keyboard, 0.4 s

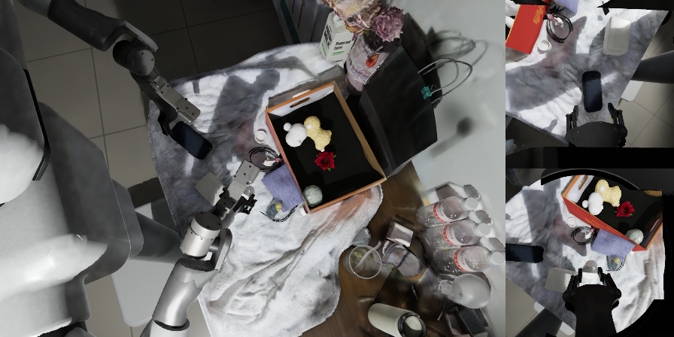R -24 855 196, 30 80 51, 86 0 -51, 39. L -207 863 402, 23 96 -19, -60 -2 -80, 72. Camera 969, 0 96 30, 100 0 0

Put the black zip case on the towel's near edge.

R> a9 r1 s48 k9 q9 j4 x39 L> a3 r9 w3
